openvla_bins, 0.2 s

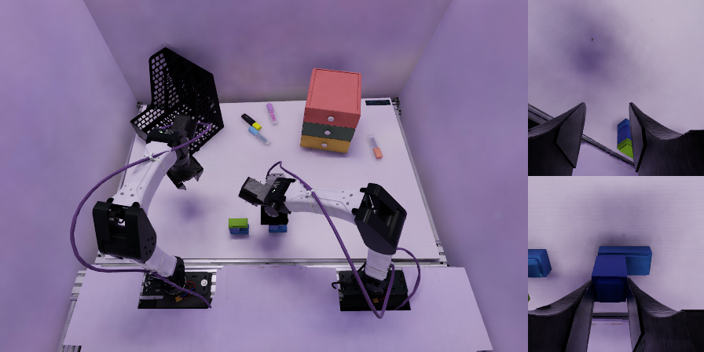R 31 146 952, 1 19 98, 100 0 -1, 31. L -241 18 936, -20 30 93, 74 -58 34, 44. Camera 952, -2 -52 -86

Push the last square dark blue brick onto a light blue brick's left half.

128 130 130 127 130 127 52 128 128 128 128 128 128 135
